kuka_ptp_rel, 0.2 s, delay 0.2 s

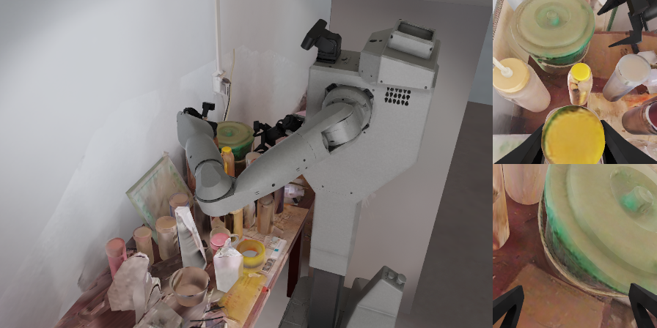R joints 26 -8 0 130 32 -46 27, 439 -235 187, 78 2 -63, 32 -87 37, 89. L joints 63 52 -71 -108 42 35 49, 531 31 364, 0 -72 -69, -100 1 -1, 44. Camera -231 1540 1373, 31 -77 -56, -93 -37 0

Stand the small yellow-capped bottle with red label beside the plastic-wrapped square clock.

R: GRIP(89.3)
L: PTP_REL {A1 -1.72, A2 -0.76, A3 -1.16, A4 1.41, A5 -1.24, A6 -2.04, A7 -1.10}
L: GRIP(27.6)
